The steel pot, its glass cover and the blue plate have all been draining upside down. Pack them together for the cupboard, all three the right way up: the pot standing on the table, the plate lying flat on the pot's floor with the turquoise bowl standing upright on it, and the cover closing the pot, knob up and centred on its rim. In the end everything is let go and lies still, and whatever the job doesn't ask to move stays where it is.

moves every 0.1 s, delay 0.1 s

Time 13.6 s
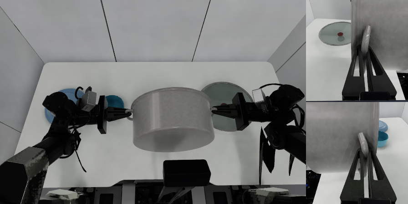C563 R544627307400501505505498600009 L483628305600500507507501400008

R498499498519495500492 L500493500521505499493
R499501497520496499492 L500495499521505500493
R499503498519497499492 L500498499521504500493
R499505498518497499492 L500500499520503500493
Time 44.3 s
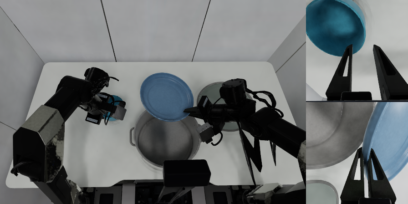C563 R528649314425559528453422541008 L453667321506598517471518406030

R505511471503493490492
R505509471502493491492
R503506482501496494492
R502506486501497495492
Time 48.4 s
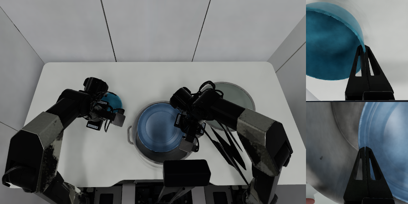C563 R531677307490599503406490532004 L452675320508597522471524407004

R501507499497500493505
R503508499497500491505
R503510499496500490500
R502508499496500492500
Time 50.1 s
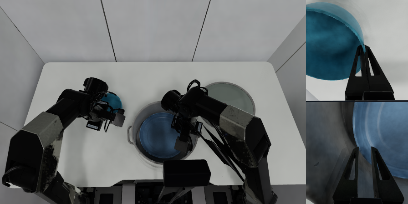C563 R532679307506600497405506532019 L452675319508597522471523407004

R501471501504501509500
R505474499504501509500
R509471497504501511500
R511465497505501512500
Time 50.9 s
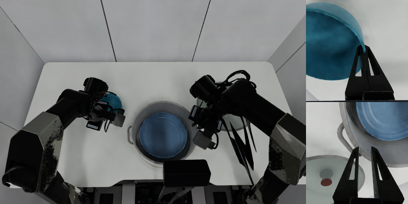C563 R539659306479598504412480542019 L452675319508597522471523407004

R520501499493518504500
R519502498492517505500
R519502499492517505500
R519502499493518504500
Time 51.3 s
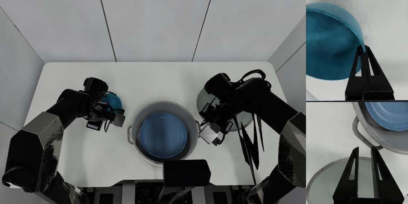C563 R547659305474597498426481565019 L452675319508597522471523407004

R518501498493518504505
R516501497493517505505
R516501498492518505500
R516501498492518504500
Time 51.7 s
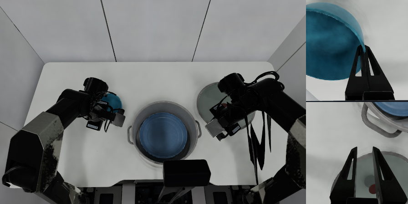C563 R553660304468595495446486583023 L452675319508597522471523407004

R515501498493518504500
R514501497493517505500
R513501497493517505500
R513502498492518505500
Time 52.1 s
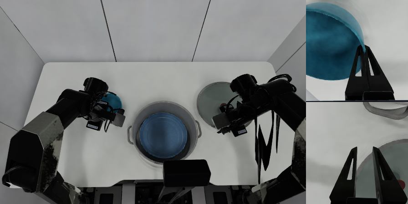C563 R558661303462592493466493594023 L452675319508597522471523407004

R513502498492517506505
R513502498493517506505
R512501498493518505500
R512501498493518505500
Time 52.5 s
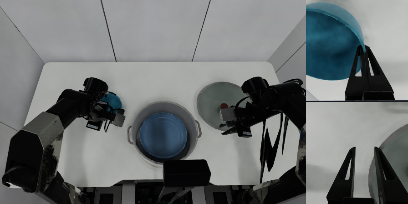C563 R563662303453588493494505600028 L452675319508597522471523407004

R511501499493517506500
R511502499493517506500
R511502499493517506500
R511501499493517506500
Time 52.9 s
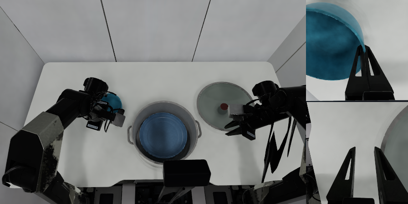C563 R568663302445583495517517597028 L452675319508597522471523407004

R510501500492517506500
R510501501492517506500
R510502501493517507505
R511502501493517507505
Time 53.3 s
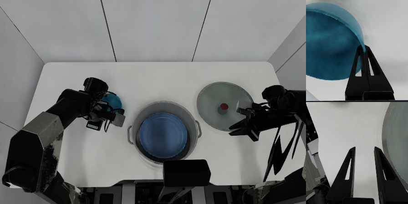C563 R571664302437578500538531587029 L452675319508597522471523407004

R511502500493517507500
R511501501493517507500
R511501501493517508500
R511502502493517508500
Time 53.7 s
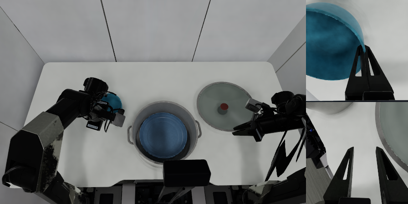C563 R575664303431572507553545572032 L452675319508597522471523407004

R511502502493517508500
R511502503493517508500
R512502503493516508505
R512502503493516508505
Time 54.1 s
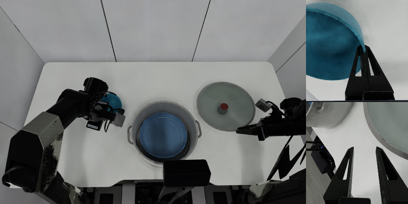C563 R579665304426565517563558552033 L452675319508597522471523407004

R513503503493517509500
R513503503494516510500
R512503503494514508500 L506488495501502500497
R511503503495512507500 L512475489501505500497
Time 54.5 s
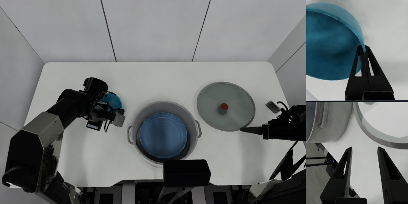C563 R584665305423558527564570532036 L452675319507597521471522407004

R510502503496510507500 L518466488502507499497
R506502501497507504500 L513475494503505499497
R506502501498507504500 L514476494503505499497
R508501502498509506500 L517473490502507499497
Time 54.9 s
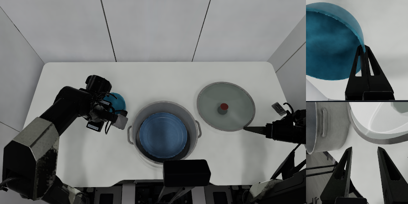C563 R587666306423554534562576519036 L456666315509597521465523409004

R510501502496511507500 L522467489503509498497
R507501502497507505500 L515477493503506499497
R507501502498506505500 L518480494503507499497
R509502502497509506500 L524478491502509499497
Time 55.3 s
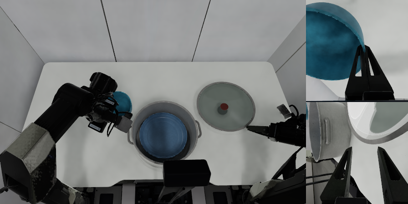C563 R590666307423550540558581509036 L462656311512597522456525413004

R511502502496510507500 L530474491502511498497
R507501501498506505500 L520484495502507499497
R508502501498507505505 L524492497502507499497
R510502501497509507505 L532493495501510499497
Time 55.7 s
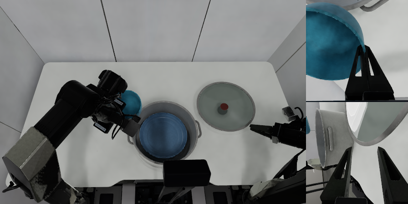C563 R593667308424546546552586500038 L471649308516596523447528420004

R512502502497510508500 L539491494501512499497
R508502502498507505500 L525495497501507499497
R508502501498507505500 L526502498501507499497
R510501501498509507500 L532505498501508499497
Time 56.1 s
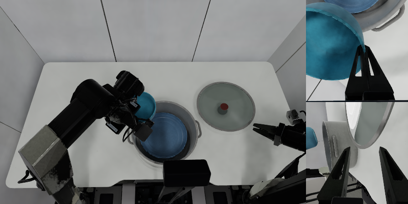C563 R596667308426542552545589491041 L481647307519596522438529427004

R512502501498509507500 L538506497501509499497
R509502501498506505500 L527506499501506499497
R508501501498505504500 L522507499501505500497
R507501501499506504500 L520506499501504500497
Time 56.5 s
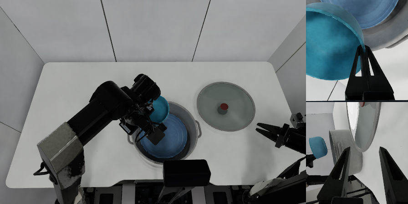C563 R600668309428538558535592483041 L492649306522596520432530433004

R507501501500505504500 L520506498501504499497
R506501500500504503500 L516506499501503499497
R505501500499504503500 L513504499
R503500500499503503500 L510503499500502500497
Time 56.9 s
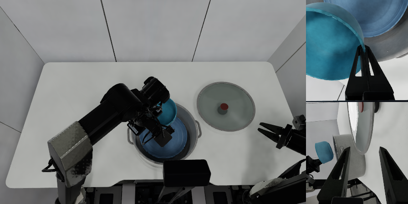C563 R602668309430535562530593480041 L499651306523595520429531437004

R503500500500502502500 L510503500
R503500500500502502500 L509503499500502499497
R503500500500503502500 L509503498
R503500500500503502500 L509502499501502499497
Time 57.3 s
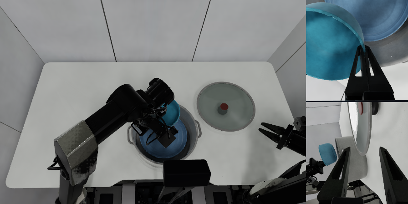C563 R604668309431534564527594478041 L501652306524595520428531438004

R502500500 L507502499
L505501499
L502500499
L502500499
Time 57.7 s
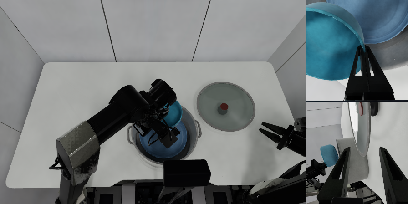C563 R604668309432534565525594478041 L503653306524595520427531439004

L502499499
L502499499
hold
hold
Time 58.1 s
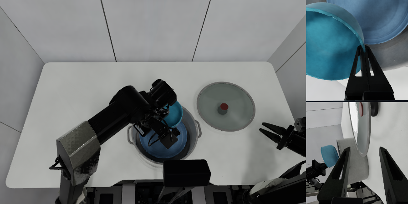C563 R604668309432533565525594478041 L503653305524595520427531439004

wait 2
R494504507 L496510490498502503497
R488508514 L492520479496505506497
R484507513 L489521475495505507497
R483507512502498498495 L493523484495503507497
R483508513501498499495 L497530492494502508497
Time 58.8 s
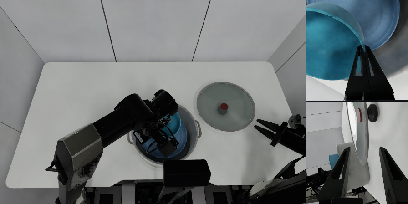C563 R601671314433533566523594476040 L501660299518597513422523442004

R485506511 L498531496494501508497
R484507511501498499492 L500534498495501508497
R482508514501499499492 L501536500495501507497
R480510515501499498489 L500530499496500505497
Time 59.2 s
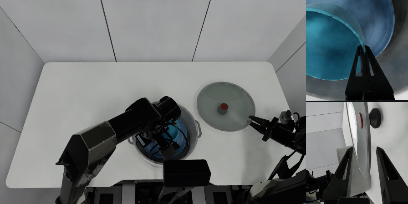C563 R596674320432532566522595477031 L502671298510599507420512442004

R480510515501498498492 L498524499498500503497
R487507508500498499474 L498512499499500501517
R494505501499499500477 L498504499500500501517
R499502500500500500491 L498501499500500501512
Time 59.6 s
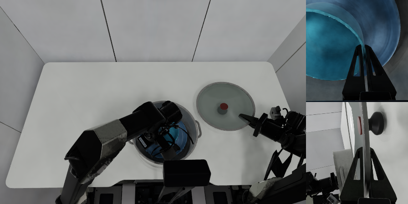C563 R590677324432533566524594478007 L502679298507600505419508442013

R499500500501499500495 L498501499
R499499500500499500495 L498501500
R499499501500500500495 L498501500
hold
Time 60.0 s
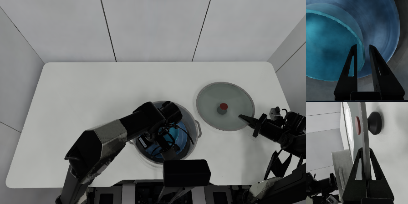C563 R590677324432533566524594477006 L502679298507600505419508442019

R500483501 L498484500
R500466501499500498495 L499467500
R498458502498502495495 L499457500503500495500
R496454505500503492495 L497458498505500492500
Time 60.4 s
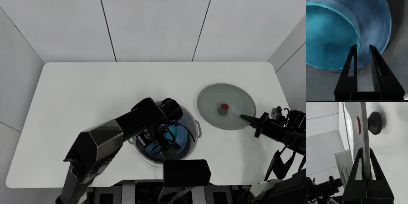C563 R590673323434539564524592469006 L501671297506600504419508442019

R493461504497504489495 L491458494507500490500
R491466504495504488495 L490456493509500487500
R490466505494505488495 L492471494505500491500
R490465505495505488495 L496487497502500496500
